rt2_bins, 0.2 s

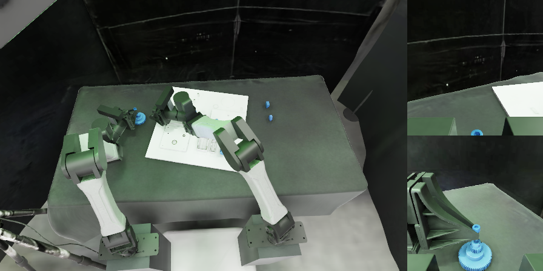R 487 171 69, 42 88 -20, 90 -43 0, 26. L 517 253 61, 91 -42 -3, -42 -91 0, 9. Camera -117 -12 889, 51 -2 -86, -7 -100 -2

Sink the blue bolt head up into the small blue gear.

0 128 128 128 128 128 128 166 127 128 126 128 128 128 246
